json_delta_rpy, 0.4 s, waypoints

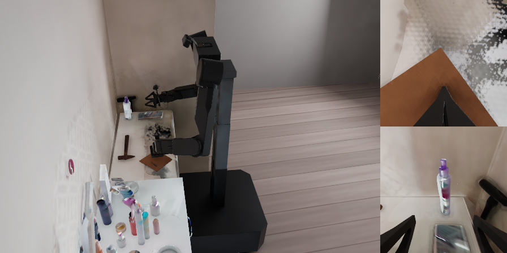R 458 -361 133, 98 0 -21, 0 -100 0, 80. L 390 85 17, 7 -53 -84, -99 -13 0, 0. Base. Camera 348 1658 1292, -8 -82 -56, -100 9 0

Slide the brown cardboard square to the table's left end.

{"right": {"position": {"x": 0.0, "y": 0.1, "z": -0.1}, "rotation": {"roll": -0.1, "pitch": 0.1, "yaw": 0.0}}, "left": {"position": {"x": 21.1, "y": 57.3, "z": 0.1}, "rotation": {"roll": -0.5, "pitch": 0.4, "yaw": 0.3}}}
